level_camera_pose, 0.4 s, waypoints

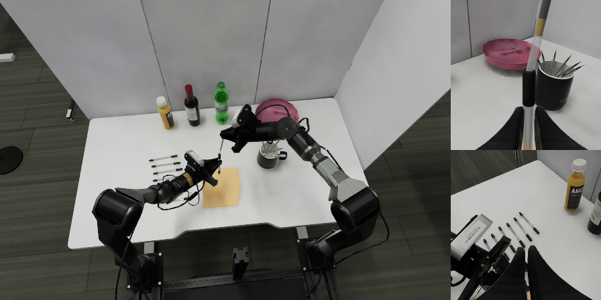R -15 737 471, -83 49 25, 36 15 92, 2. L -45 898 453, 73 26 63, 67 -11 -73, 8. Camera 1063, -1 87 49, 100 2 0
R496684368417549525536515592002 L489724363573526563567489427008

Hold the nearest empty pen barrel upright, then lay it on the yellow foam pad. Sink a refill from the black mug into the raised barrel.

R496687368417550524536516592000 L487725365572524565565508425000
